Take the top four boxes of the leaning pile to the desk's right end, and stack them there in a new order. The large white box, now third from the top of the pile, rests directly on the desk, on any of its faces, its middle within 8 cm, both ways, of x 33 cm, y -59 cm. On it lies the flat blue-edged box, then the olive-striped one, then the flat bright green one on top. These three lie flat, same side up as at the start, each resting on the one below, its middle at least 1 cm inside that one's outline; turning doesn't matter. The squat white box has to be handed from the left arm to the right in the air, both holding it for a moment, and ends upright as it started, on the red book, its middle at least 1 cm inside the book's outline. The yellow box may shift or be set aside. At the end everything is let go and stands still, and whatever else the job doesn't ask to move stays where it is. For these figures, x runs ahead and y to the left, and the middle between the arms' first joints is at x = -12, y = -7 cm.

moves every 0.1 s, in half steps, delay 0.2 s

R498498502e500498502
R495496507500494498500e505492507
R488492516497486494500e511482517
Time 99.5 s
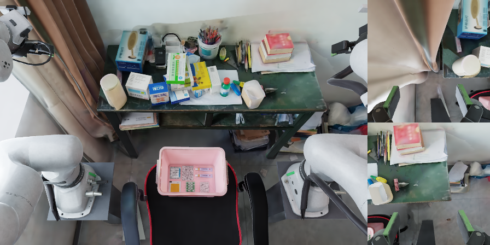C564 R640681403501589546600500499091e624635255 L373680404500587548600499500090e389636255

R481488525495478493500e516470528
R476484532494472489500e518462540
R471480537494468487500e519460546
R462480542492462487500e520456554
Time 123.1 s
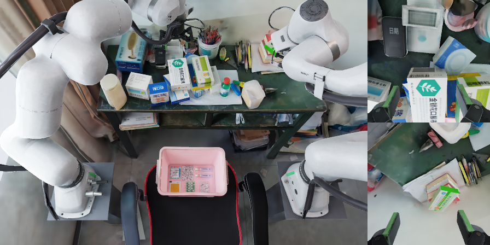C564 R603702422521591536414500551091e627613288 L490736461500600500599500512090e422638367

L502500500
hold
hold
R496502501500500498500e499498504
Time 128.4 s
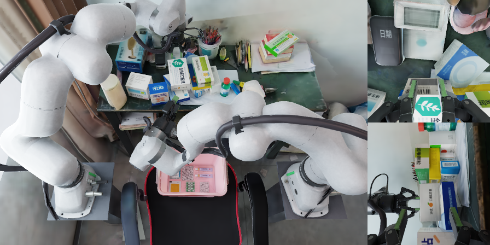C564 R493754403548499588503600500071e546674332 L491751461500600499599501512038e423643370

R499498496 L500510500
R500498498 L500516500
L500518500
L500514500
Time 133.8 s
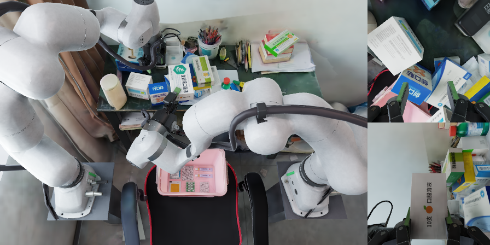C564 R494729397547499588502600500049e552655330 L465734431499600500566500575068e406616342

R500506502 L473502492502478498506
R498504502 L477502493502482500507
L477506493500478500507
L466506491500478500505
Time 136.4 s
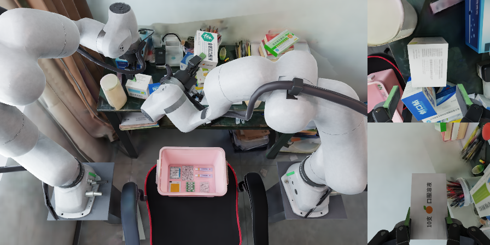C564 R524712432563508577482598505049e569636338 L447737426500600500524500597089e398612335

R790476573500544555490e646414491
R790502533501546561490e652428474
R776524492504548568490e657440457
R748544456508550570490e655458441
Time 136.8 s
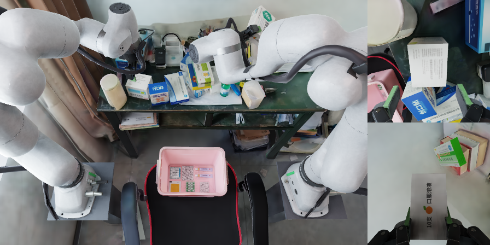C564 R583704454577533554450585519049e596618339 L447737426500600500524500597089e398612335

R708562429510550571490e645474428
R659576412511548573490e636490422
R611580405513546573490e629502416
R576570410514540567490e612514411
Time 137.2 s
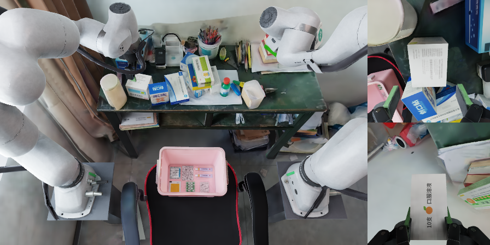C564 R633713445567569529428550548049e627610327 L447737426500600500524500597089e398612335

R536558426514534557490e586520423
R510546442513528547490e562520438
R500530462509520533490e542518453
R495516477505512520490e524512472
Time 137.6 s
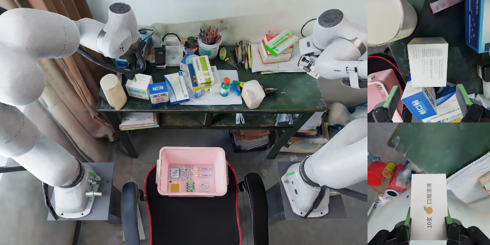C564 R649728426534592521434507574049e649613311 L447737426500600500524500597089e398612335

R493504493503504508490e509504491
R494500501
R496500501
hold
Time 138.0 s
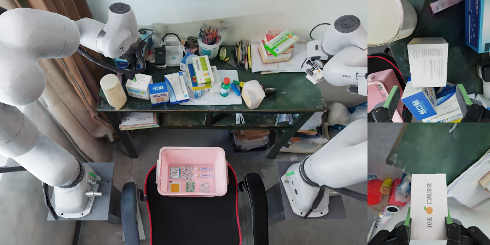C564 R649730423528594522437501578049e653614306 L447737426500600500524500597089e398612335

R496500501
R496500501
hold
hold
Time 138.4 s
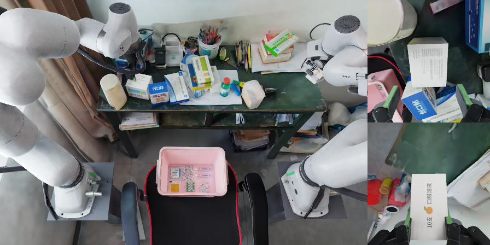C564 R648730423527594522437500578049e653614306 L447737426500600500524500597089e398612335

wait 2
R500530500507500493490
R500558500514500484490
R498566498514500482490
R487554494517500479490
R480544491523500474490
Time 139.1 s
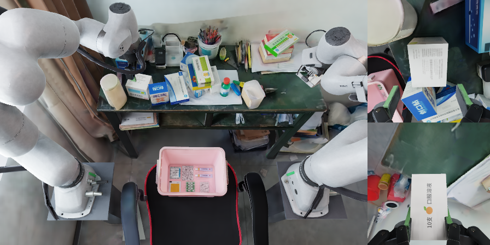C564 R648737423533590527437500578049e648612311 L447737426500600500524500597089e398612335

R484538484516500482490
R482534484514502482490
R481524493519502479490
R477532483516500482490
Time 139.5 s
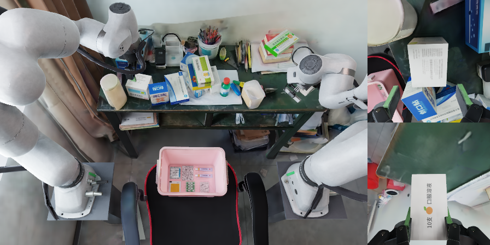C564 R645747420546581537437500578049e637610321 L447737426500600500524500597089e398612335

R482530488512500484490
R494516499512500486490
R487522492512500486490
R489520492510500488490
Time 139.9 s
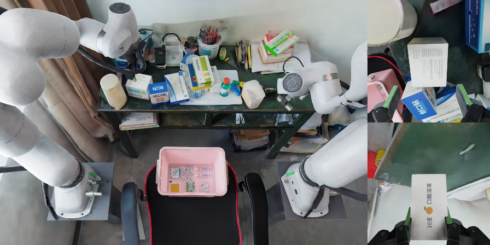C564 R641752417555570545437500578049e629610328 L447737426500600500524500597089e398612335

R494510499509500491490
R496508501507500493490
R498510498505500491490
R496512499505500491490
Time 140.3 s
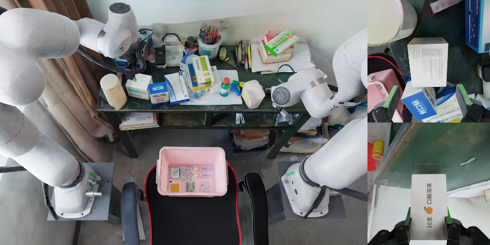C564 R639756415560563549437500578049e621611335 L447737426500600500524500597089e398612335

R496512501505500493490
R496508501507500493490
R498504500505500495490
hold
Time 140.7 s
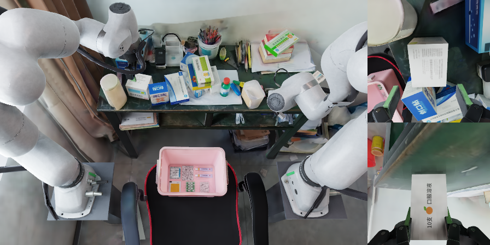C564 R638759414563558551437500578049e616613339 L447737426500600500524500597089e398612335

R503496504
R503496504
R502496502
R502498502
R502498500500500498527
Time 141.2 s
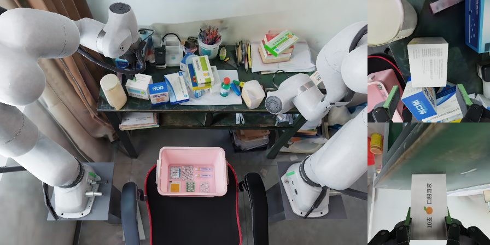C564 R637759415564557552437500578049e614613340 L447737426500600500524500597089e398612335

R500498500500500500527
R498498498500500500527
R498498498500500500519
R481466481499500496507
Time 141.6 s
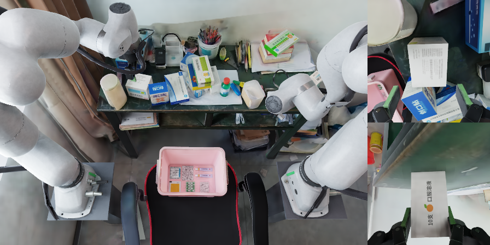C564 R637759415564557552437500578061e615613339 L447737426500600500524500597089e398612335

R463430467499500494500
R467402468500496484492
R491400483500492472494
R499406494503490465488
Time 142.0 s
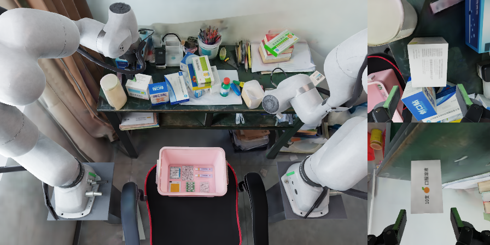C564 R633749412565554553436502577073e622610330 L447737426500600500524500597089e398612335

R493406493503490467493
R497444492501496482495
R501486496
R500508500
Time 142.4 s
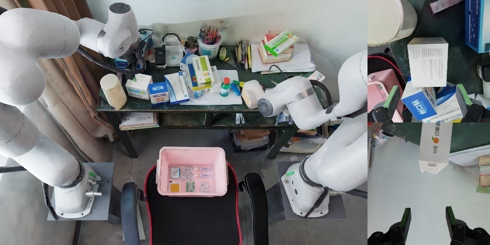C564 R632729410572538559433515573060e633609318 L447737426500600500524500597089e398612335

R500504502
hold
hold
hold
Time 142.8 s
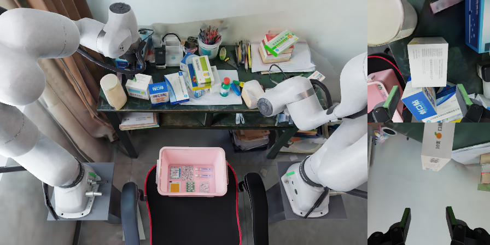C564 R632728410572537558433516573061e634609317 L447737426500600500524500597089e398612335

R495500505498496498500e496500501
R480496515495490493500e487498506
R458488528492484487500e474498514
R431482542489476479500e459498522
R406480548486468474500e449498528
R388484549483462468500e440500529
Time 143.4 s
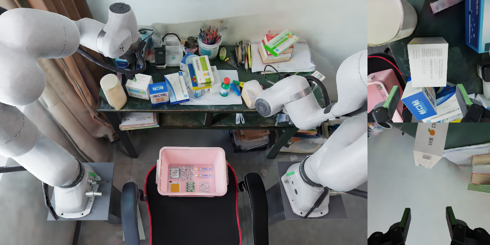C564 R623726416568534565427527562061e630609319 L447737426500600500524500597089e398612335

R366488548483458464500e431504528
R344494541480454460500e423508529
R326500527480450457500e421512528
R314508511481448454500e421516524
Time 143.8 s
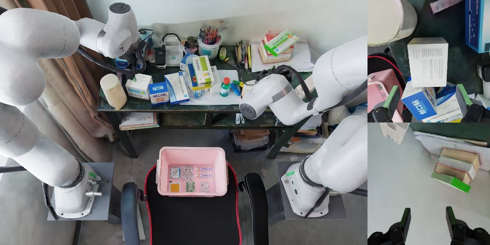C564 R599724424555529578422551536061e619610324 L447737426500600500524500597089e398612335

R307520494483448452500e417522524
R304532474483450452500e414528521
R305538454485450452500e417530512
R315542438487450453500e425532509
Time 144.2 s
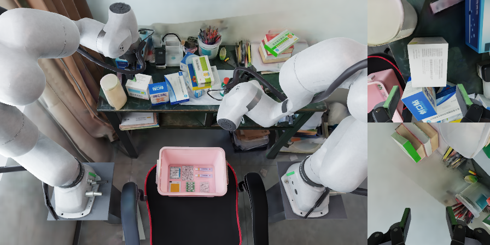C564 R554728423527526593443582493061e600614329 L447737426500600500524500597089e398612335

R330546428490454457500e430534508
R349548421490458461500e436534503
R367544418493462467500e445532500
R391538421496468472500e455528498
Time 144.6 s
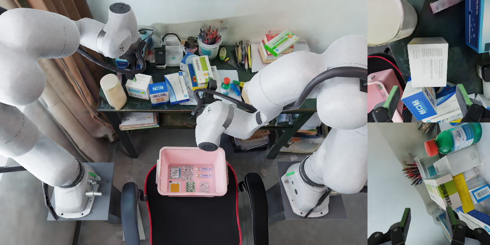C564 R521737410504529596475593473061e586620331 L447737426500600500524500597089e398612335

R416534433497474476500e464524499
R440524450497480482500e473518498
R466510473499490492500e488510498
R489502492e496502499
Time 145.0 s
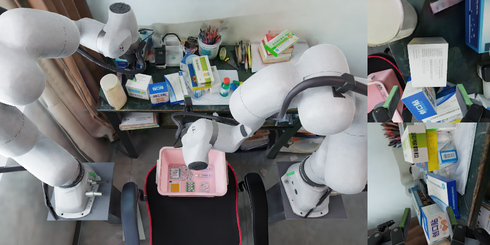C564 R499745394489534593502594466061e577625330 L447737426500600500524500597089e398612335

hold
hold
hold
hold
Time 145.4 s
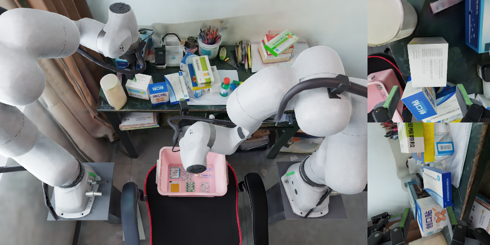C564 R497746392487535593505594466061e576627330 L447737426500600500524500597089e398612335

hold
hold
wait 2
R496524517496500499490
R493548533492500499490
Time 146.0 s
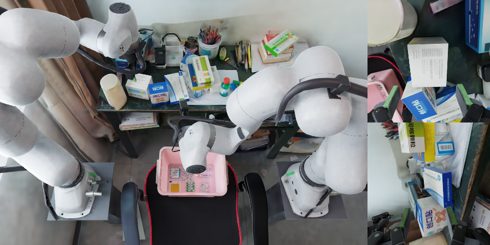C564 R497746391487534593505594466061e575628331 L447737426500600500524500597089e398612335

R488560544490500499492
R488556544490500499500
R487550536492500499500
R489546536492500499500
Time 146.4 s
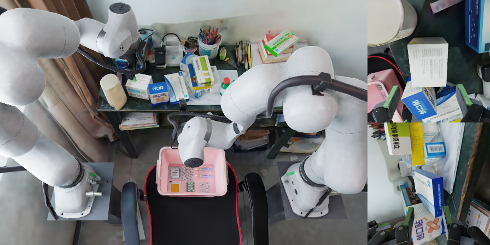C564 R496756398488539591505592461050e572631335 L447737426500600500524500597089e398612335

R493528521
R493512523
R496504525
R496508525
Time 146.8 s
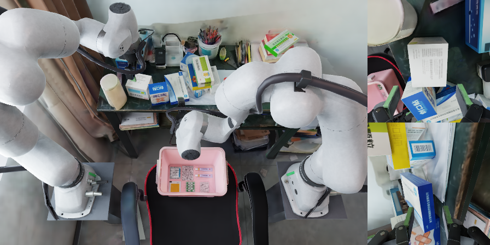C564 R494763404489543589506590457050e568636340 L447737426500600500524500597089e398612335

R495508521
R494502515
R496502517
R500502512
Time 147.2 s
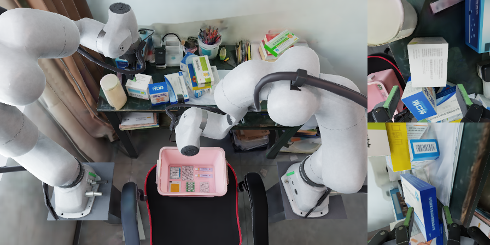C564 R493764409489543589506590457050e568638342 L447737426500600500524500597089e398612335

R497502510
R496502511
R496502515
R498504516
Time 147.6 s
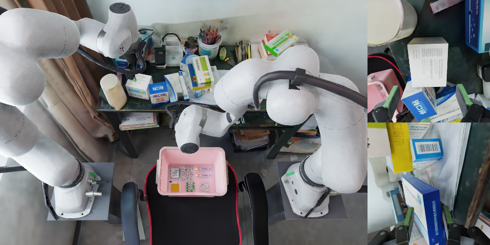C564 R493764411489543589506590457050e568638342 L447737426500600500524500597089e398612335

R497502508
R498502502
hold
hold
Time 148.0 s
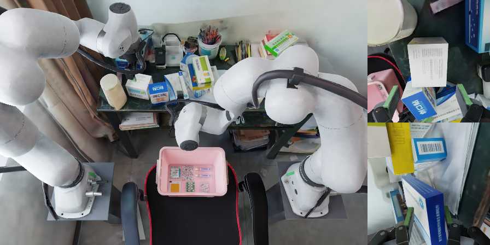C564 R493765414489543589506590457050e568639343 L447737426500600500524500597089e398612335

hold
R498490498512498500493
R497478496526498500493
R499476492535498501488
R499478492535498501493
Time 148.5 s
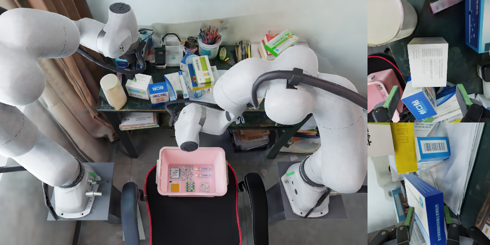C564 R492762414488535593506594465043e566640342 L447737426500600500524500597089e398612335

R500486500518500501460
R498498502504500501464
R499498504498500500468
R500498502500500498474
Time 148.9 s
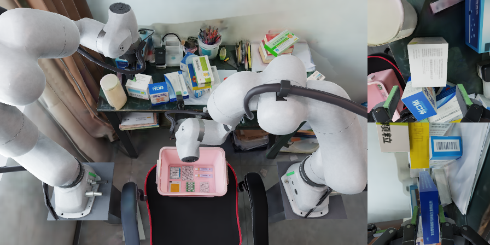C564 R492760412487521597506598480030e562643339 L447737426500600500524500597089e398612335

R502498500500500500476
R502498500500500500476
R509474491500500500476
R514450484
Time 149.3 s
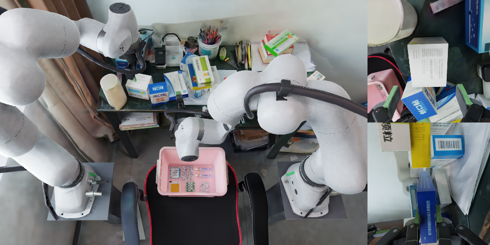C564 R492760413487521597506598480025e563642338 L447737426500600500524500597089e398612335

R515414478508500503490
R513398480515500504490
R513396480519502505490
R513396480517502506490
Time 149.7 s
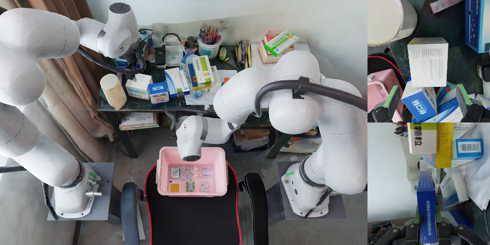C564 R494747410486517598505599484025e568635335 L447737426500600500524500597089e398612335

R512394482519500503490
R512396482519500503490
R509440491510500503490
R503484495
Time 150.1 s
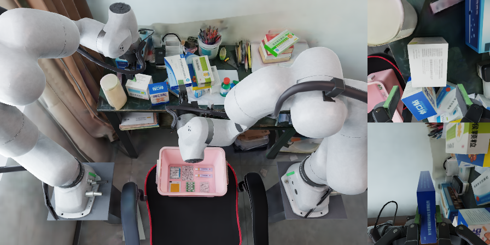C564 R496722406487501599501600499024e575627329 L447737426500600500524500597089e398612335

R502506502
hold
hold
hold
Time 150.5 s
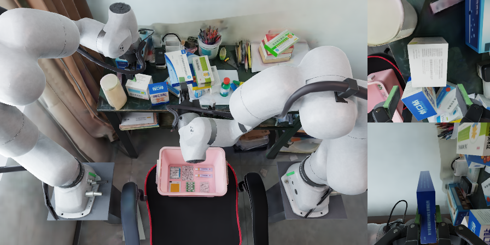C564 R496720406487500599500600500024e578625328 L447737426500600500524500597089e398612335

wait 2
R535506519500508500490e505498505
R631518566498532500490e518490516
R760530608496560501490e542478526
R863530603496578503490e563468531
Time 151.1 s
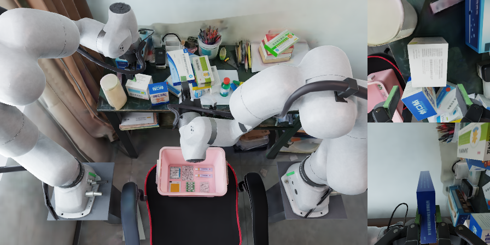C564 R503721409493500600501600500024e579624329 L447737426500600500524500597089e398612335

R729516545496548503490e547476515
R743512505498552502490e546478511
R820510465502578500490e552480513
R763512472502558498490e546482513
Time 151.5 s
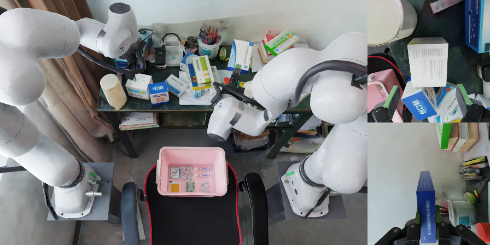C564 R565726425541503591499600498023e590619335 L447737426500600500524500597089e398612335

R692508448500542502490e545482504
R682496415502552500490e538486498
R684502417502546498490e539486502
R560502471500512502490e522492497
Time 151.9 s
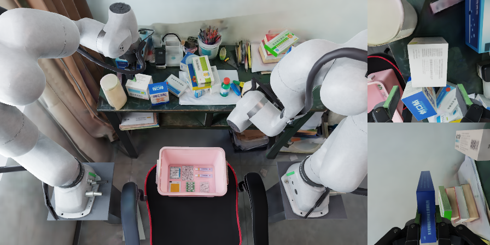C564 R622728412579499562501600500023e597617336 L447737426500600500524500597089e398612335

R492498499
R494500499
hold
hold
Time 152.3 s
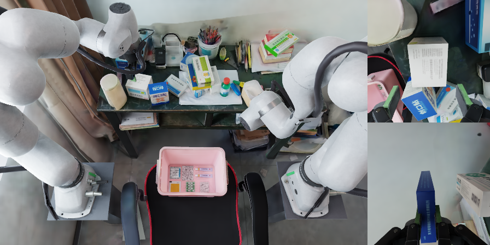C564 R630728409582500558500600500023e600615337 L447737426500600500524500597089e398612335

hold
R500532500
R500558500
R498568500
R496542503
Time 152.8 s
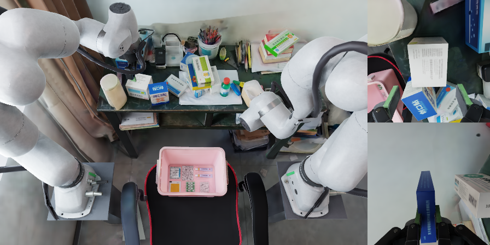C564 R630731408582500558500600500023e598617338 L447737426500600500524500597089e398612335

R496526501
R500526500
R500532498
R498526500
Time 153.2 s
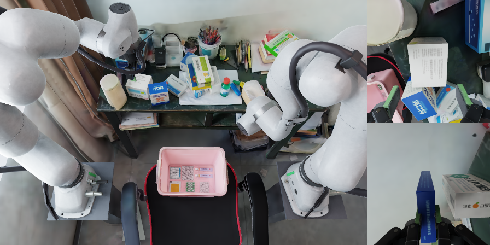C564 R630741408582500557500600500023e589624345 L447737426500600500524500597089e398612335

R498518500
R500514500
R500512500
R498512500
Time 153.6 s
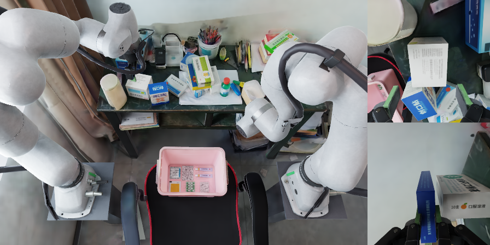C564 R630745408582500557500600500023e585627348 L447737426500600500524500597089e398612335

R498514500
R500516500
R500510500
hold
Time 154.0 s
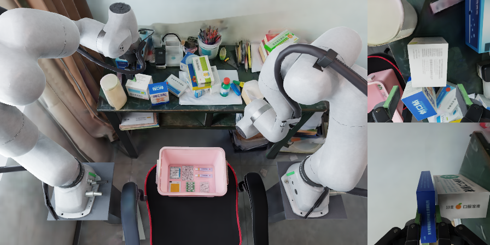C564 R630747409582500557500600500023e583629350 L447737426500600500524500597089e398612335

hold
hold
R498500498500502500532
R498500498500502500532
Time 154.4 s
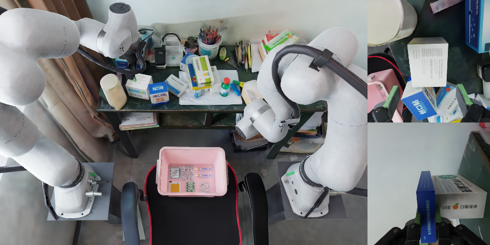C564 R629748409582500557500600500023e582630350 L447737426500600500524500597089e398612335

R498500498500500500532
R500500498500500500523
R498500498500500500513
R498500498
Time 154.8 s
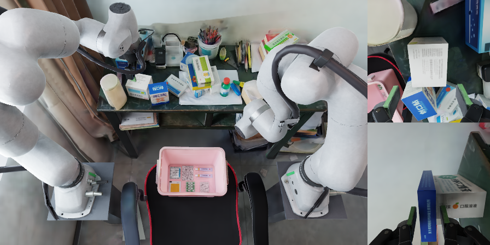C564 R629748408582500557500600500048e582630350 L447737426500600500524500597089e398612335

R473496482
R450490465
R433484455
R462442473500500500513
